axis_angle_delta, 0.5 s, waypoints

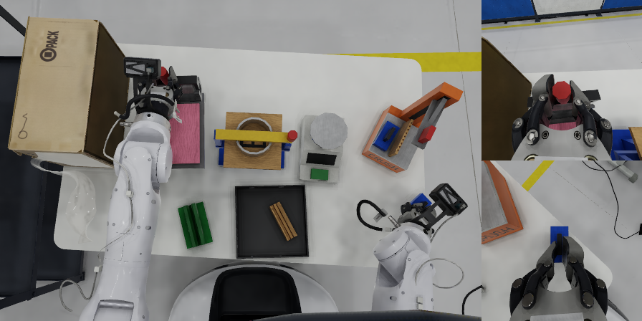R 319 -417 64, 44 -55 -71, -78 -62 0, 8. L 650 205 198, 94 -9 -34, -10 -100 0, 23. Camera 300 40 983, 17 0 -99, -3 -100 0

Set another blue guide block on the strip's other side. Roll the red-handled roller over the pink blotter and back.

right position: 0.0 0.0 1.5; rotation: -0.73 -0.48 0.49 0.3; gripper: 0.0
left position: 0.3 0.3 3.2; rotation: -0.07 -0.99 0.12 1.6; gripper: 0.0
